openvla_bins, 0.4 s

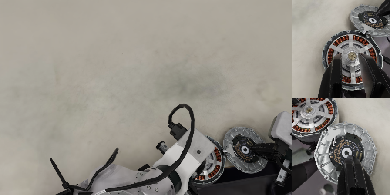R 208 98 686, -70 -7 71, 48 -79 39, 0. L 90 105 650, 54 -20 82, 70 64 -31, 21. Camera 692, 0 -43 -90

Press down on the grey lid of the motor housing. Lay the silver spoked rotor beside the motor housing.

129 128 128 128 129 129 0 132 128 130 128 128 128 67
